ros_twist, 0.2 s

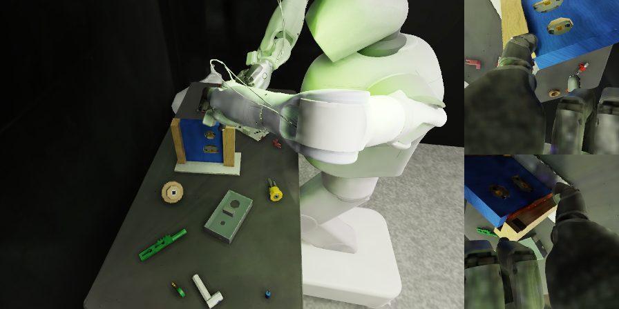R 384 -106 253, 72 3 -69, -22 -94 -27, 79, tips -62 -44 201, -61 -137 201, -29 -73 101, -9 -76 96, 11 -84 87. L 461 11 254, 33 -12 -94, 42 -87 26, 61, tips -53 61 199, -52 134 198, -23 80 98, -2 81 92, 15 86 84. Camera 364 727 826, 4 -70 -72, -100 -5 0

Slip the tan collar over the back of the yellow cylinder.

right_twist: {linear: {x: 0.006, y: -0.054, z: 0.007}, angular: {x: 0.10, y: 0.08, z: -0.12}}
right_gripper: {position: 0.081}
right_thumb: {thumb_x: 0.000, thumb_y: 0.000, thumb_z: 0.000}
right_index: {index_x: 0.000, index_y: 0.000, index_z: 0.000}
right_middle: {middle_x: 0.000, middle_y: 0.000, middle_z: 0.000}
right_ring: {ring_x: 0.000, ring_y: 0.000, ring_z: 0.000}
right_little: {little_x: 0.000, little_y: 0.000, little_z: 0.000}
left_twist: {linear: {x: -0.035, y: 0.018, z: -0.009}, angular: {x: -0.15, y: 0.08, z: 0.15}}
left_gripper: {position: 0.064}
left_thumb: {thumb_x: 0.000, thumb_y: 0.000, thumb_z: 0.000}
left_index: {index_x: 0.000, index_y: 0.000, index_z: 0.000}
left_middle: {middle_x: 0.000, middle_y: 0.000, middle_z: 0.000}
left_ring: {ring_x: 0.000, ring_y: 0.000, ring_z: 0.000}
left_little: {little_x: 0.000, little_y: 0.000, little_z: 0.000}
